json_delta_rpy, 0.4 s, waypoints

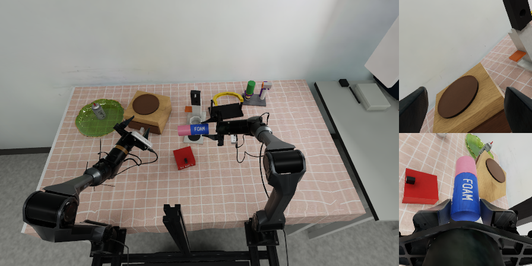R 382 -101 166, 31 82 -48, 81 4 59, 46. L 381 164 217, 91 -39 -13, -39 -70 -59, 71. Camera -158 -44 950, 55 -3 -83, -6 -100 0

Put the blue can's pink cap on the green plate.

{"right": {"position": {"x": -0.2, "y": 0.1, "z": -0.1}, "grip": 0.33}, "left": {"position": {"x": -92.0, "y": -83.1, "z": -4.3}, "rotation": {"roll": 25.4, "pitch": -6.0, "yaw": -27.5}, "grip": 0.71}}
